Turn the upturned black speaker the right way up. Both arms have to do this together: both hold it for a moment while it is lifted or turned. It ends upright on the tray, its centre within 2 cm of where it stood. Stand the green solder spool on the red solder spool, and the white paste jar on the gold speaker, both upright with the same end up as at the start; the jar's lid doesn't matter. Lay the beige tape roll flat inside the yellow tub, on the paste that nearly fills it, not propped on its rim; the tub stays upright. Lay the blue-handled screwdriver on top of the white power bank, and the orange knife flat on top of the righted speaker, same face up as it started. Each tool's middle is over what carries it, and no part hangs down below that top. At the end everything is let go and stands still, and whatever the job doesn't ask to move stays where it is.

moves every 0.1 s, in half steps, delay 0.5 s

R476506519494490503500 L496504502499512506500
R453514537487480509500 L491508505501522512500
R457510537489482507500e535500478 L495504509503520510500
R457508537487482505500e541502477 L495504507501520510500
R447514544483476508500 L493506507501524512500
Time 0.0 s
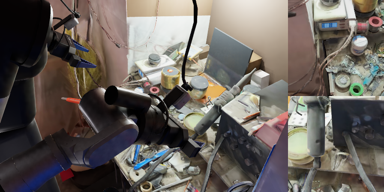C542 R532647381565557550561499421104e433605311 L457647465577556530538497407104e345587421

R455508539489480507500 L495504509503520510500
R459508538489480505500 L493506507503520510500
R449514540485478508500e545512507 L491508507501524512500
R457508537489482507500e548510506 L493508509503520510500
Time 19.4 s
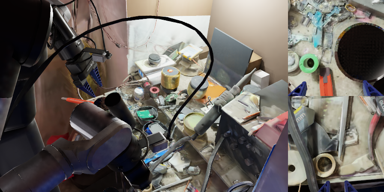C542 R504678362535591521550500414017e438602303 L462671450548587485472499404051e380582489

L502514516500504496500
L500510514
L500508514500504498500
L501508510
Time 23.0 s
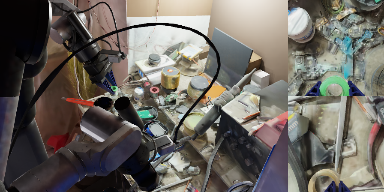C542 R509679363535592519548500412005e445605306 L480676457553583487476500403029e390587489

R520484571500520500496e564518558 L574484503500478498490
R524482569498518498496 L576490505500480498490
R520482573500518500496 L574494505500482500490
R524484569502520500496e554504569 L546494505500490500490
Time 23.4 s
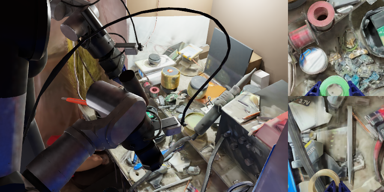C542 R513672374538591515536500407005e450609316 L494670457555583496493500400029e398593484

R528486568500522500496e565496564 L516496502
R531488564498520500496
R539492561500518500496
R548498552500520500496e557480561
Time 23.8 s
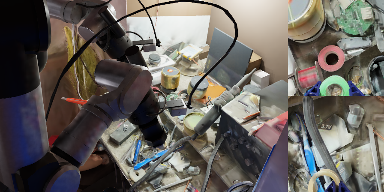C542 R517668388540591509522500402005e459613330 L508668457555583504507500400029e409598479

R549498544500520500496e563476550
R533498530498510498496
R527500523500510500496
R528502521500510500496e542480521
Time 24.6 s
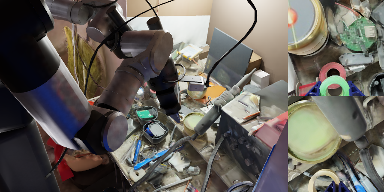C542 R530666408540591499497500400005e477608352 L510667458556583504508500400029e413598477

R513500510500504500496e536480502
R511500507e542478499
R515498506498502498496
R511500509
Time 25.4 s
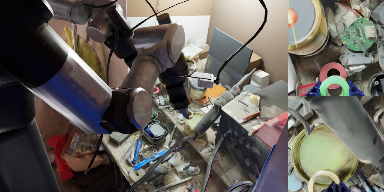C542 R537667413540591495488500401005e489602357 L510667458556583504508500400029e413598477

hold
hold
hold
R512514503 L511512505
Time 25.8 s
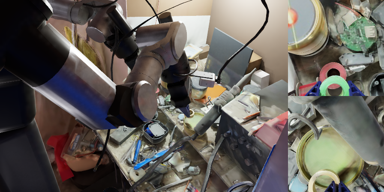C542 R538667414540591494486500401005e491600358 L510667458556583504508500400029e413598477

R524528505 L523526509
R518532500 L520528502
R508526499e514490500 L508526497
R502520498e517488496 L502518496
R506514497 L502514496
R502508498500498500514 L503508494500500500518
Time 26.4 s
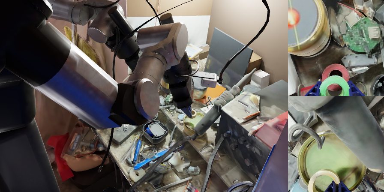C542 R541670415540591495486500401005e493599358 L513670459556583505509500400029e414598477

R500502500500500500511 L501504494500500500518
R500500500500500500508 L499502494500500500516
L498502496
L501500494
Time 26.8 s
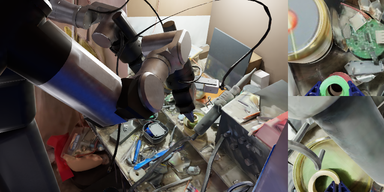C542 R542674415540591495486500401005e494597359 L514673460555583505509500400029e416599475

L501500494
L500500496
R488468499 L484474496
R476438499 L468448496
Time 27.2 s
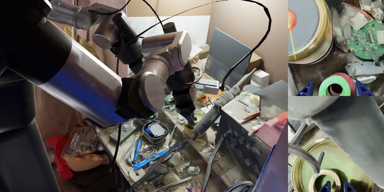C542 R542674415540591495486501401016e495597359 L514674460556583505509500400046e416599475

R460442495502486496511 L458444499500492496510
R450462484503474494511e510510435 L456452497500486496511
R441486469503466494506e508512418 L458478495502476496507
R443496471503462492500 L468494500503468492500
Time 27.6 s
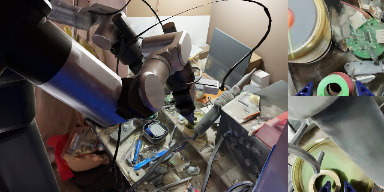C542 R541672414540591494486499401016e495598357 L512673458555583505509500400046e414599475

R441506469503462492500 L467510492501468494500
R441504471503462492500 L466514494503468494500
R441504467503462494500 L468516494503466494500e475536441
R441504469503460494500 L468518494501466494500e477534439
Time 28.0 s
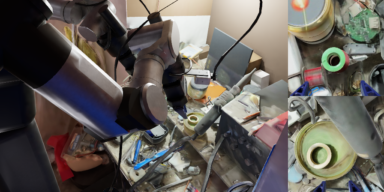C542 R533663411544590502501501400026e495599347 L504664459556582513520501402056e407600476

R441504469503462494500 L470524497501466494500
R439506469503462494500 L468532498502466496500
R447504472503466494500 L473548493502470498500
R456504477502472496500 L481552494500476498500
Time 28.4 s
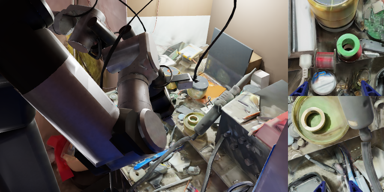C542 R521664405546587516528502404026e494600331 L498665459556578528543502410056e402606467

R466502484502478496500 L484548496500482498500
R476502485500486498500 L488536499502488500500
R477502487500488498500 L494520497
R481500490502486498500e487494474 L498506500
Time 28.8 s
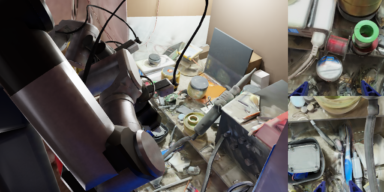C542 R512665399545585528550502414026e493598319 L493670458552575541562500421056e399611457

R479502490500488498500 Le506496517
R487502490500492498500 Le508494519
R487502494500492500500
R489500493500492498500
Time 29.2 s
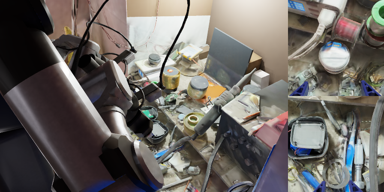C542 R505665396543583535563501422026e492596310 L491678457547574547571500429056e400613451

R489500495502494498500
R487502492502494500500
R491500495500494500500
R494500497 Le506496515
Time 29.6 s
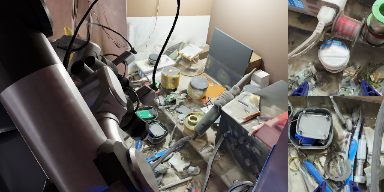C542 R502666394541583539568500427026e490595307 L491678457547574547571500429056e401613452

Le506496515
hold
hold
hold
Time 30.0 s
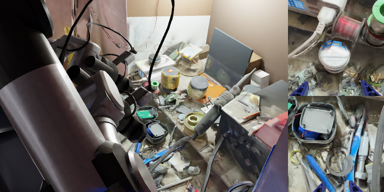C542 R500666393540582541572500430026e490594305 L491678457547574547571500429056e401612452

hold
hold
L513522514507500493500
L523544525514500485500
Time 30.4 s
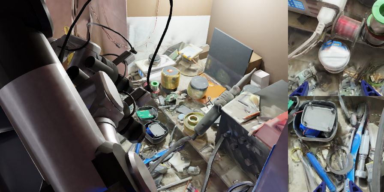C542 R500666393539582541572500431026e490593304 L491678458547574547571500429056e402612453

L521550525511500491500
L520540520506500497500
L522526521
L518522518
L515516514e521494512
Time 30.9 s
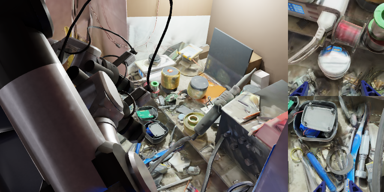C542 R500666393539582541572500431026e490593304 L494682460551569551571499430056e403612453

L511510507e518494514
L505504505500502500460
L502502502500502500460
L500500500500500500460
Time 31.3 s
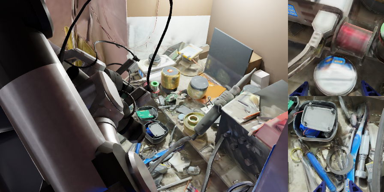C542 R500666393539582541572500431026e490593304 L497688464552567553571500429056e406612452

L500500500500500500462
L500500500500500500462
L500500498500500500462
L496490496
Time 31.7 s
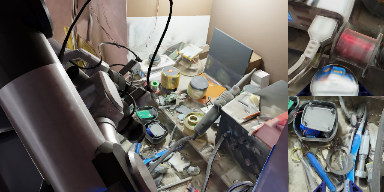C542 R500666393539582541572500431026e490593304 L499690465552567553571500430041e409611453

L491480495
L481462490
L474448485
L469430476
L465420474
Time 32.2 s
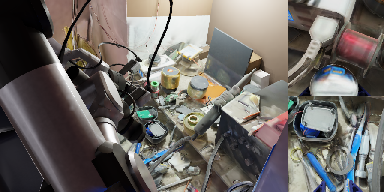C542 R500666393539582541572500431026e490593304 L498689465552567553571500430039e408611454

L488412482498506498490
L513408491498510498490
L544426505498512498490
L563452511498516498490
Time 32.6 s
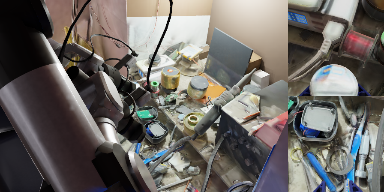C542 R500666393539582541572500431026e490593304 L494681464552567553571501430039e404611456

L570464518500516498490
L545476515502510498490e517496508
L544480517502510498490e517494506
L554484516500512500490
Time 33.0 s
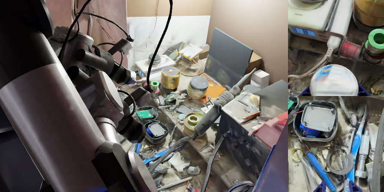C542 R500666393539582541572500431026e490593304 L494663460555568549566500425039e402609461

L565476526500512498490
L544484521500508498490
L536490520500506498490
L534494518500506500490
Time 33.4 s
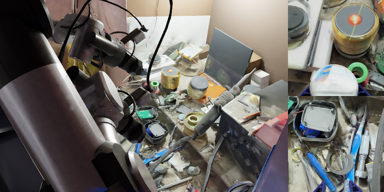C542 R500666393539582541572500431026e490593304 L504659462560568543558500419039e408607465

L534492522502504498490
L526494517502504498490
L521496512
L517494512
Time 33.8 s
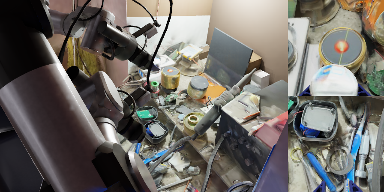C542 R500666393539582541572500431026e490593304 L514656465563567538552499414039e413605467

L515496508500502500490
L513496506
L513496508
L513496508500502500490
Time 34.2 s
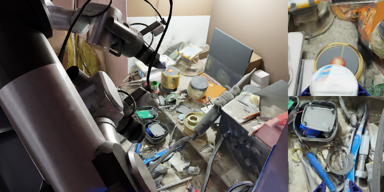C542 R500666393539582541572500431026e490593304 L520655468565567537549500413039e416603469

L513496506
L509496507
L503498506
hold
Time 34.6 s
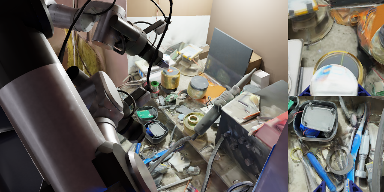C542 R500666393539582541572500431026e490593304 L522655470565567536548500412039e418602469

hold
hold
hold
hold
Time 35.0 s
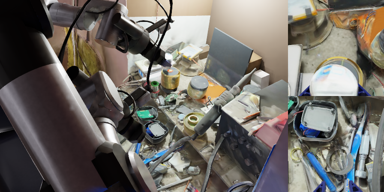C542 R500666393539582541572500431026e490593304 L524654470565567535547500412039e419602470

hold
L513510506
L525520509
L519526506
L510526501
L502520498
L501514494
L500508496500502500518
L498506496500500500518
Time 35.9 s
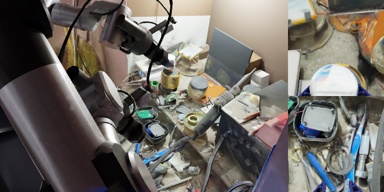C542 R500666393539582541572500431026e490593304 L527657472566567535547500412039e421601469

L498504496500500500516
L496504496
L498504496
L498504496
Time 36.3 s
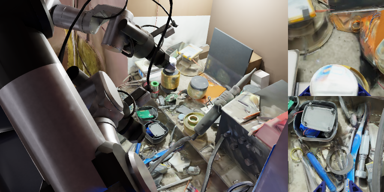C542 R500666393539582541572500431026e490593304 L528660472566567535547500412040e422602468

L498502496
L480482486
L460460477
L470464482
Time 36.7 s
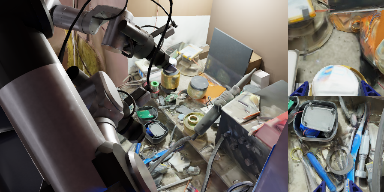C542 R500666393539582541572500431026e490593304 L528660472566567535547500412055e421602468

L463474486500504500483
L443476487500508502483
L449482486500508502489
R498506500502492498500 L447496490500510502500e446500514
R496512500503484494500 L436506493500516504500e431496520
R495518495501482494500 L426512499497516506500
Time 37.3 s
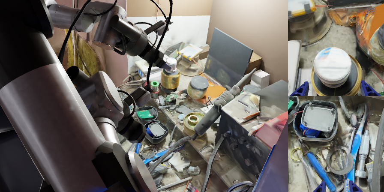C542 R500666393539582541572500431026e490593304 L521654469566567535546500411049e415602470

R494512497500490496500 L458502499498510502500
R496512498500490496500 L456504499500510502500
R494514499502486496500 L442506495500516502500
R495518495503482494500 L424514497499518506500
